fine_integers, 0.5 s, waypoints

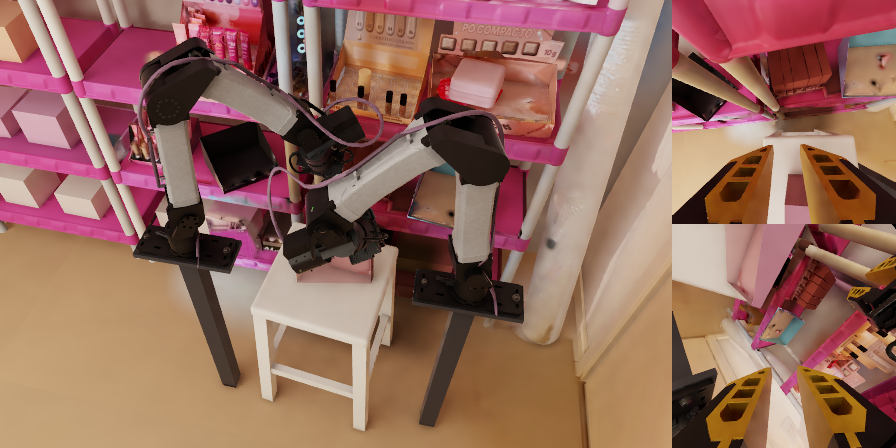R 56 -81 279, 74 -15 -66, 63 49 60, 26. L 245 46 245, 58 0 -81, -12 -99 -8, 26. Camera -631 -157 1085, 64 13 -76, 20 -98 0
5552,-8136,27877,12299,19656,3715,2566,24519,4605,24481,-29432,2137,-9427,2628

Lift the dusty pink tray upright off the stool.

2830,4100,16277,4730,20802,627,2560,28479,-9346,11085,-28890,2208,-11974,2555
